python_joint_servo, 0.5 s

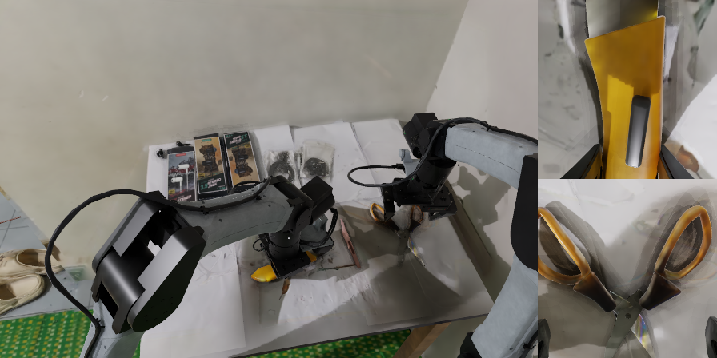R joints 1 107 74 -58 0 8, 332 -304 56, -1 0 -100, -12 -99 0, 95. L joints -53 126 94 -58 0 17, 253 -19 20, 1 -1 -100, -94 -35 0, 33. Camera -75 41 742, 61 -6 -79, -9 -100 0
right.servo_j([0.015, 1.860, 1.296, -1.017, 0.000, 0.139])
right.gripper.move(0.095)
left.servo_j([-0.920, 2.191, 1.637, -1.006, -0.003, 0.299])
left.gripper.move(0.033)

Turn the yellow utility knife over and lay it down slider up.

left.servo_j([-0.919, 2.198, 1.643, -1.023, 0.001, 0.301])
left.gripper.move(0.053)
